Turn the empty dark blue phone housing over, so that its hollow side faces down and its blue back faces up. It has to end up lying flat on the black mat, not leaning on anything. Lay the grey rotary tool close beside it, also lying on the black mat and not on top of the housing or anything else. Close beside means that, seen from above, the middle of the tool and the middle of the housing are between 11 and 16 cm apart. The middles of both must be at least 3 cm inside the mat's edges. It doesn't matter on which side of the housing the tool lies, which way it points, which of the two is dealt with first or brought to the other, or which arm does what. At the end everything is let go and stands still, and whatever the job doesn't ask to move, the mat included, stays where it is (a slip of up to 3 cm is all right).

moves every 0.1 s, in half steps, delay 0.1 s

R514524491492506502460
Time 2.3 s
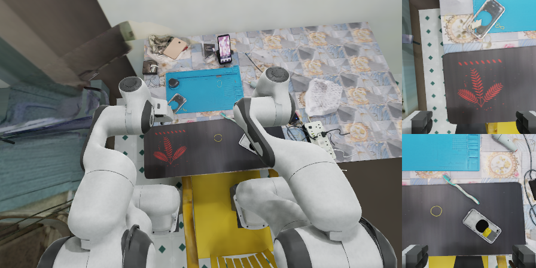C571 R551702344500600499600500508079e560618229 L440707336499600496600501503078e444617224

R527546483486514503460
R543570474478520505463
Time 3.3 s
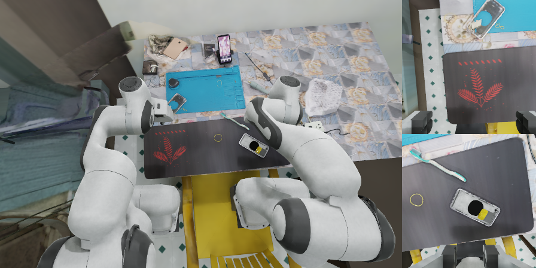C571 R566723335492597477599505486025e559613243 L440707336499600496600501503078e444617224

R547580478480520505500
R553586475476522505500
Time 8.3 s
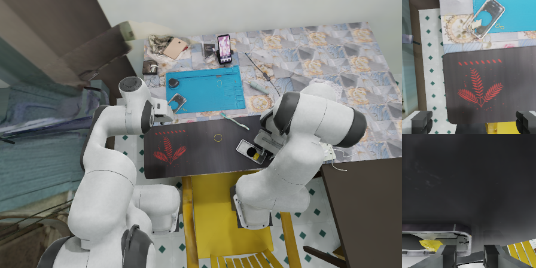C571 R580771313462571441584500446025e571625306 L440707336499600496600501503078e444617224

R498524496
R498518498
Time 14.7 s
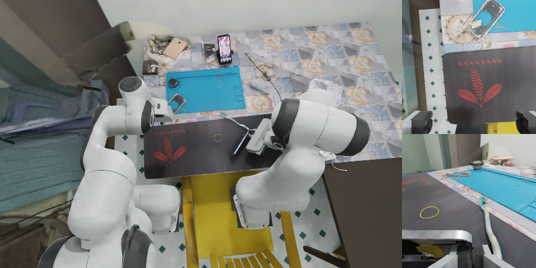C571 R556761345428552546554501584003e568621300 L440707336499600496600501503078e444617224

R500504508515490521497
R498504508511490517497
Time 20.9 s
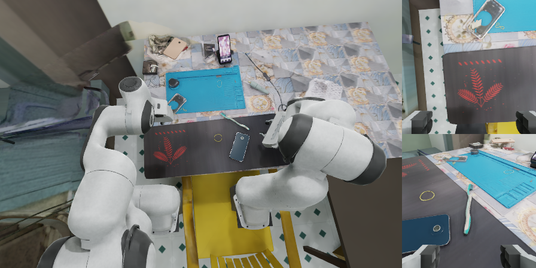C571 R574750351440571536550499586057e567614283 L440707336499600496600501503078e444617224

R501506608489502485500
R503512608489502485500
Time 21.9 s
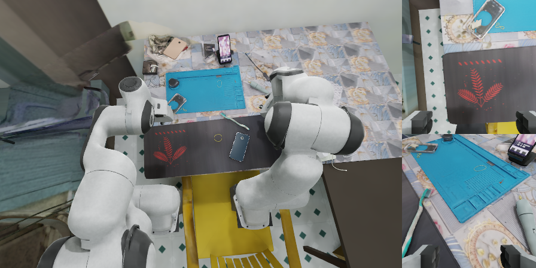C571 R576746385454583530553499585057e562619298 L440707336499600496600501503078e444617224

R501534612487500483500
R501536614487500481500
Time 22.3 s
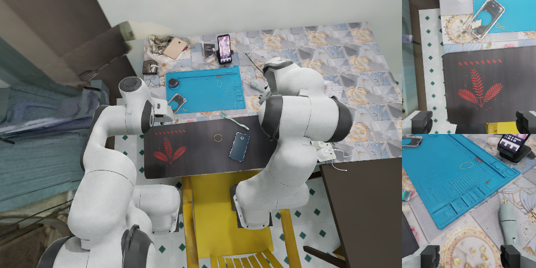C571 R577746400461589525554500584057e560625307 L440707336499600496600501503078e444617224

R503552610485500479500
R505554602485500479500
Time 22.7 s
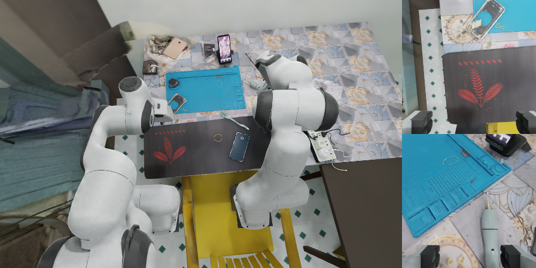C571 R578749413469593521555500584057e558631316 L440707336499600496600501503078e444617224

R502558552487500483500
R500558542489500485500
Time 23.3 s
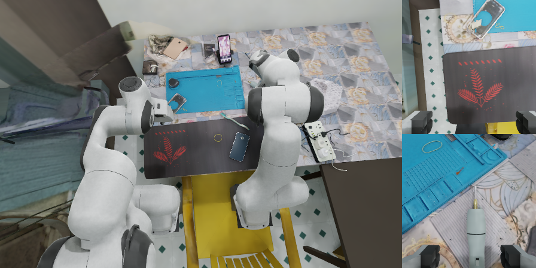C571 R578756420477596515556500583057e555638323 L440707336499600496600501503078e444617224

R499538524492498490500
R497538524492498490500
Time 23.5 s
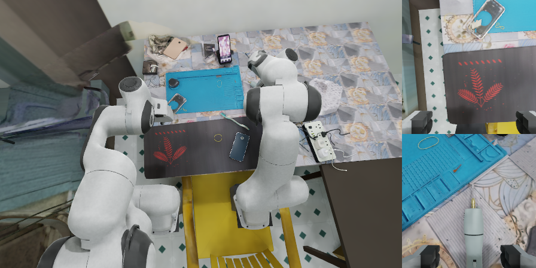C571 R579757421479597515556500583057e555640324 L440707336499600496600501503078e444617224

R497536520492498490500
R495532516494498492500
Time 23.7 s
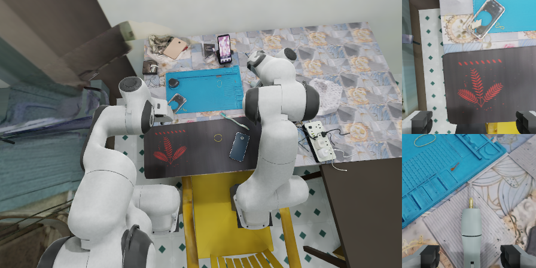C571 R579758422480597514557500582057e554641325 L440707336499600496600501503078e444617224

R495528514494498494500
R495524512496498496500
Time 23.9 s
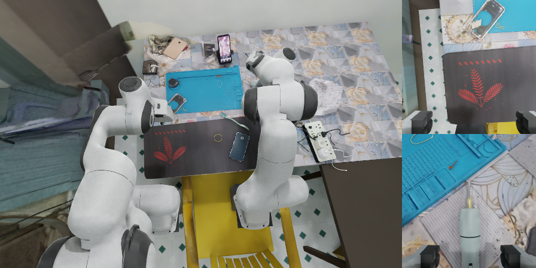C571 R579759422481597513557500582057e554642326 L440707336499600496600501503078e444617224

R496522510496498496500
R496520508496498496500
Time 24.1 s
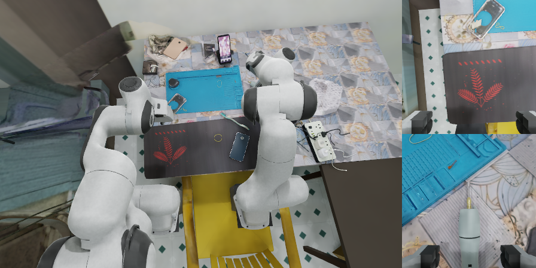C571 R579759422481597513557500582057e553642326 L440707336499600496600501503078e444617224

R494520508
R494514506
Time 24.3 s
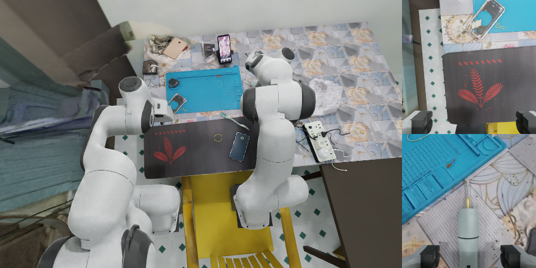C571 R579760423483598513556499583057e553643327 L440707336499600496600501503078e444617224

R496508504
hold
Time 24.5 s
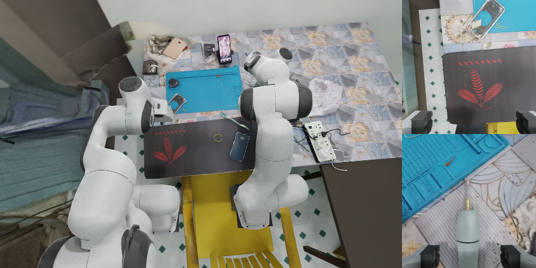C571 R578762423484598512556499583057e551644328 L440707336499600496600501503078e444617224

R502496498
R502494498
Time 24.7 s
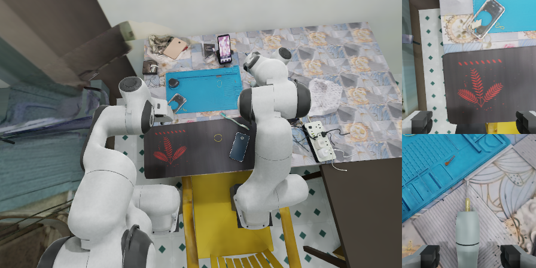C571 R578762424484598511556500583057e551645328 L440707336499600496600501503078e444617224

R500494496
R498496496
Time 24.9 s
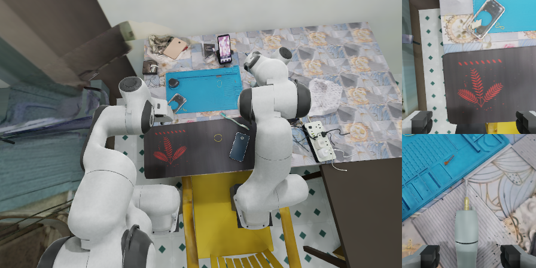C571 R579762424484598511556500583057e551645328 L440707336499600496600501503078e444617224

R498496496
R498496496
R498496496
R498496496
R498496496
R496524494
R494552492
R494568494
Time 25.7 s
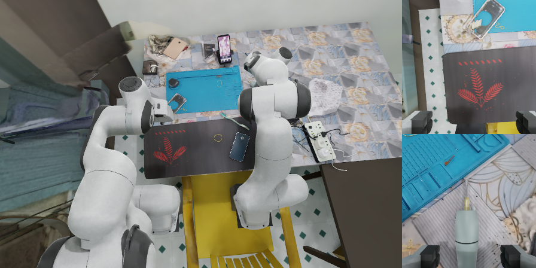C571 R578763423483598511556501583057e552645329 L440707336499600496600501503078e444617224

R500576498
R506568502
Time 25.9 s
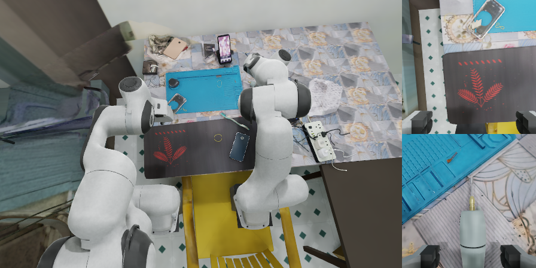C571 R577766422482598510557502582057e552646329 L440707336499600496600501503078e444617224

R508558508504496496500
R507540512506496496500
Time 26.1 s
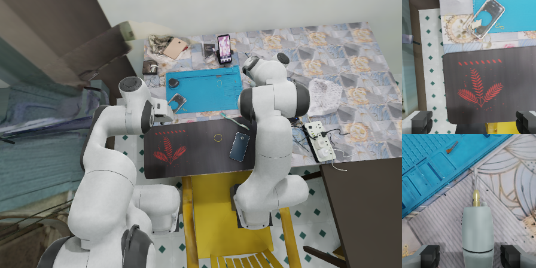C571 R577770421482598509557503582057e552648330 L440707336499600496600501503078e444617224

R507526516506496498500
R507518518506496498495
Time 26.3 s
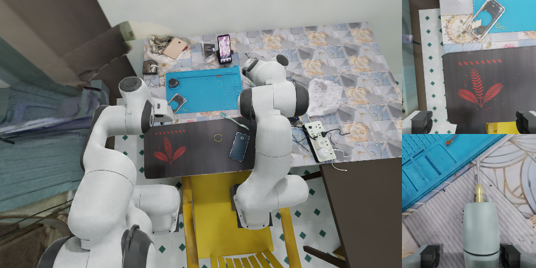C571 R577773420482598509557503582057e552649331 L440707336499600496600501503078e444617224

R507514518506496498495
R505514516506496498491
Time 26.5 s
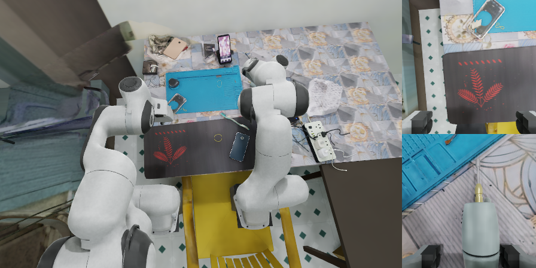C571 R577772421482598509557503582048e553649331 L440707336499600496600501503078e444617224

R505516514506496498491
R505516512504498498491
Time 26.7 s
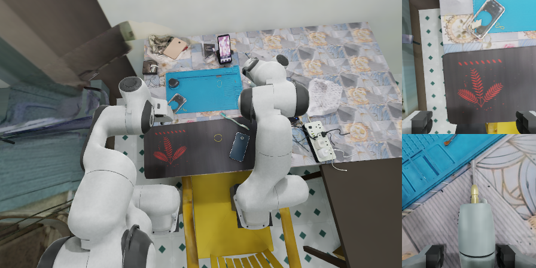C571 R577773421482598510556502583036e553650332 L440707336499600496600501503078e444617224

R504514508502498498491
R502508506502500498491
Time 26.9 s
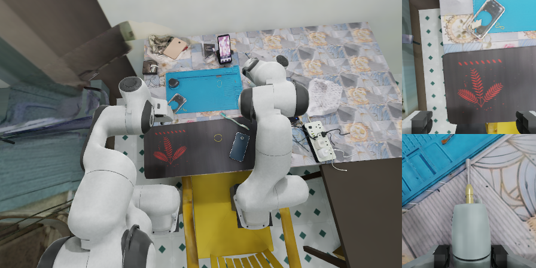C571 R578774422482598511555501583033e553651332 L440707336499600496600501503078e444617224

R500502504502500498491
R500498502500500498491
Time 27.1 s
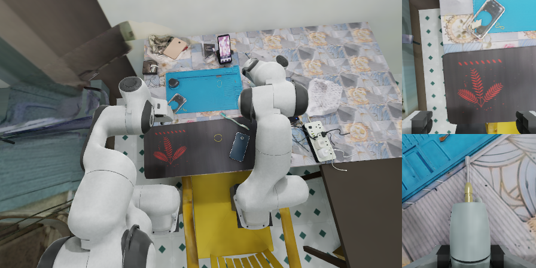C571 R578774422482598511555501583032e553651332 L440707336499600496600501503078e444617224

R500498500500500498495
R500498500500500500495
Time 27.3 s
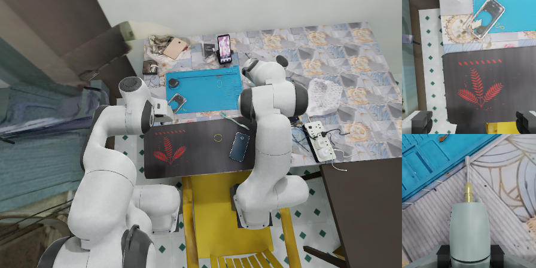C571 R578774422482598511555500583032e553651332 L440707336499600496600501503078e444617224

R500470500500500500495
R500440498500500500506
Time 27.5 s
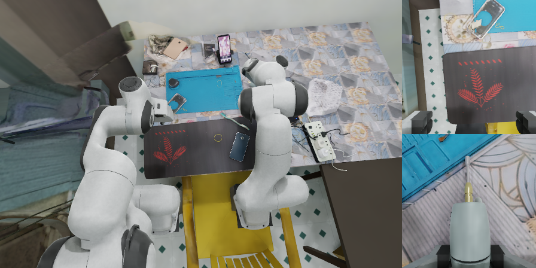C571 R578774423482598511555500583032e553651332 L440707336499600496600501503078e444617224

R499430470500508500500
R499424438498516500500
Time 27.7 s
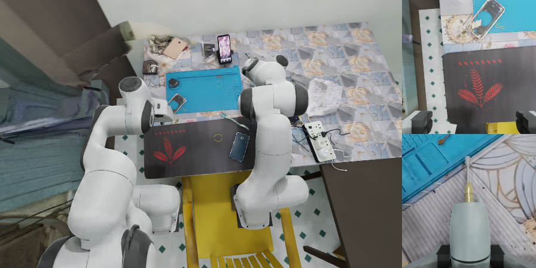C571 R578772424482598513555499583032e553650332 L440707336499600496600501503078e444617224

R498426408496522500500
R496440384496528498500
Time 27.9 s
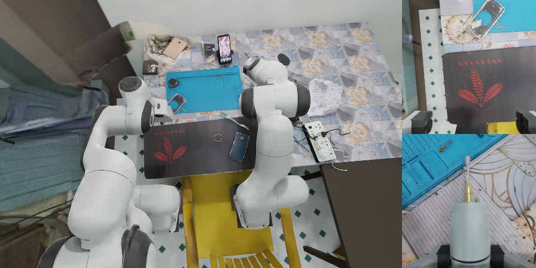C571 R579769421483598513558499581032e553647329 L440707336499600496600501503078e444617224

R490452369496530498500
R487462363498532500500
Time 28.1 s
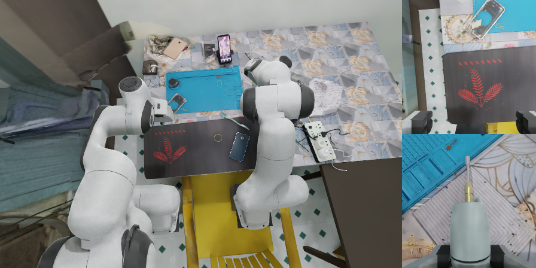C571 R579767416484598514562499578032e553643327 L440707336499600496600501503078e444617224

R485468385498526500500
R485468387498526502500
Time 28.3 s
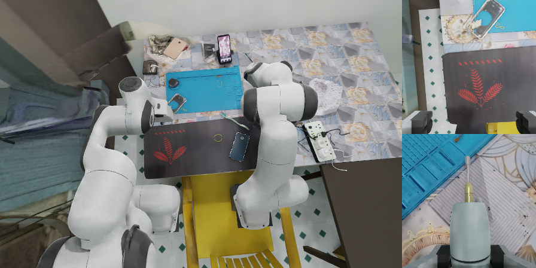C571 R580767409485598515567499574032e553639324 L440707336499600496600501503078e444617224

R485468387498528502500
R484470379498530502500
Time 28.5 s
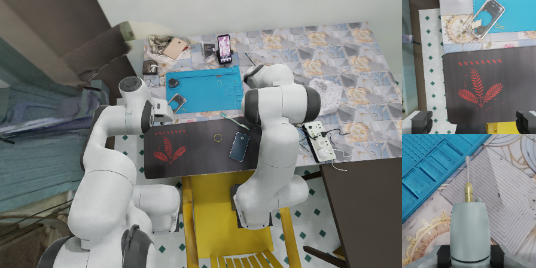C571 R580766401486598515572499569032e553636320 L440707336499600496600501503078e444617224

R483470397498524502500
R479470395500524502500
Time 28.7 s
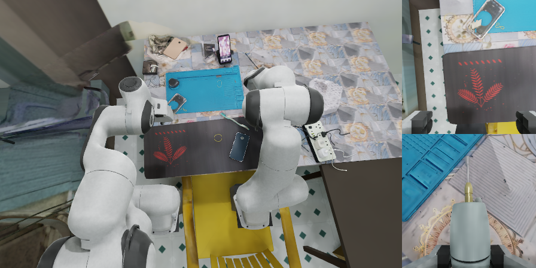C571 R580766396487598516575499566032e553634318 L440707336499600496600501503078e444617224

R479470393500526502500
R480472383500530502500
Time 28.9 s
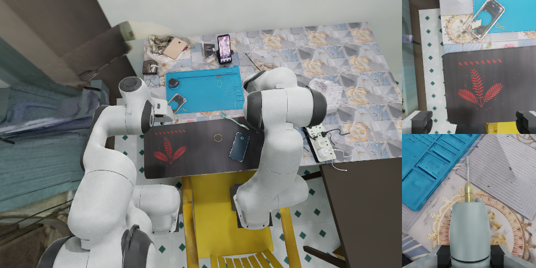C571 R580766389489598517579499561032e553631315 L440707336499600496600501503078e444617224

R481472399500524502500
R481472397500524504500
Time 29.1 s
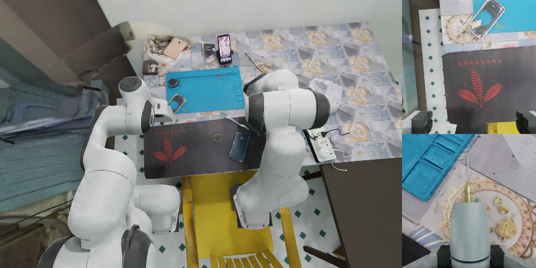C571 R580766384490598517582499557032e553629313 L440707336499600496600501503078e444617224

R481472395500526504500
R481472385502528504500
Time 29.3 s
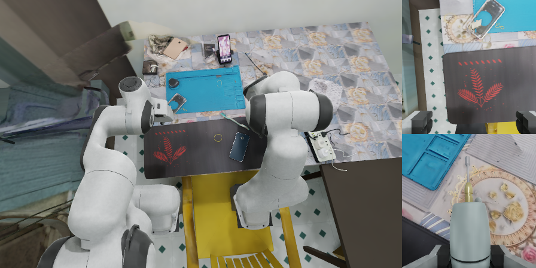C571 R580766377491598517586499551032e553627310 L440707336499600496600501503078e444617224

R483474403502522504500
R485474399502520504500
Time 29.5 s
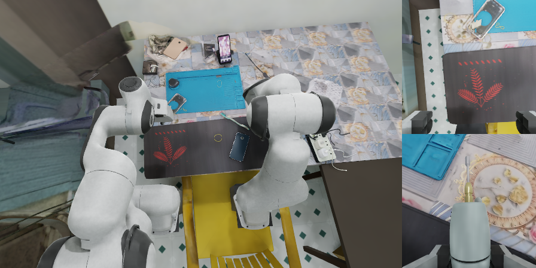C571 R579766370492598518589499545032e554625308 L440707336499600496600501503078e444617224

R489472397502522504500
R491474387502524502500
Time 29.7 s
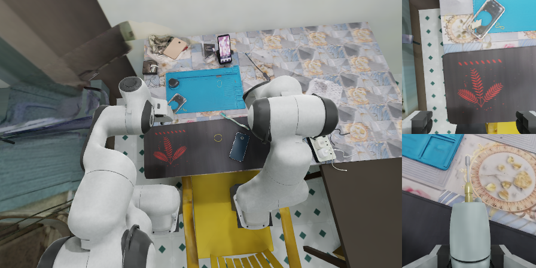C571 R578766366493598518591499541032e554624306 L440707336499600496600501503078e444617224

R493474406502518502500
R491478403502518502500
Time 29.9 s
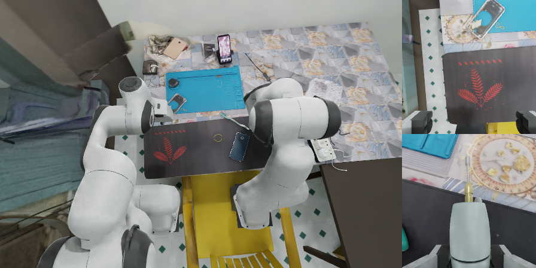C571 R579766360494598518594499535032e554622304 L440707336499600496600501503078e444617224

R491482403502520504500
R493486402502520504500
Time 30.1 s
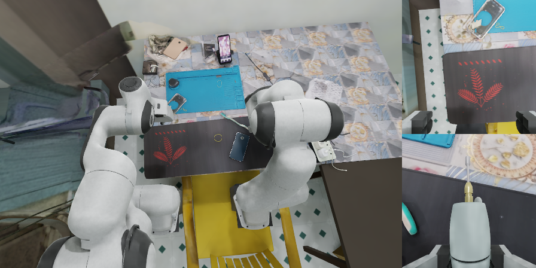C571 R578766352495598519596499529032e555621302 L440707336499600496600501503078e444617224

R494486412502516502500
R495498434504512502500
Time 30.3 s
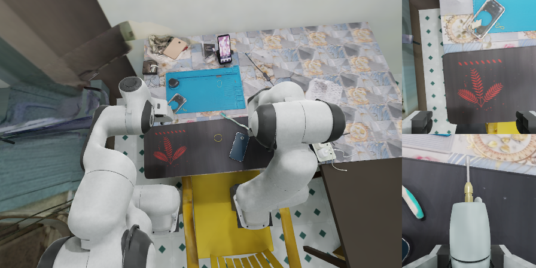C571 R578766346496598518597499524032e555620301 L440707336499600496600501503078e444617224

R494506454504506502500
R496514468
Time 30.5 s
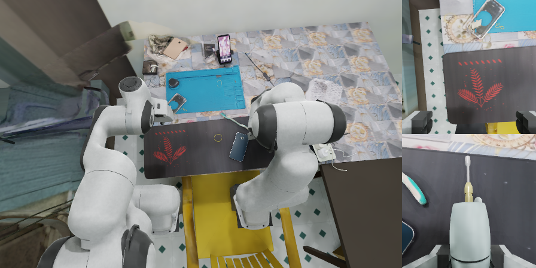C571 R578767342497598519598499521032e555620300 L440707336499600496600501503078e444617224

R497518478502502502500
R501522486
